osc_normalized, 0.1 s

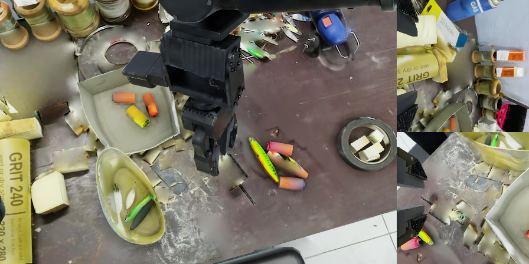R 318 -81 110, -33 -5 -94, 71 -67 -22, 27. L 374 331 144, 79 -22 -57, -26 -96 0, 82. Camera 167 -3 767, 30 -8 -95, -26 -97 0

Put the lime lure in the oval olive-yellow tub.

[0.017, -0.067, -0.022, -0.049, -0.011, -0.094, 0.31, 0.000, 0.000, 0.000, 0.000, 0.000, 0.000, -1.00]
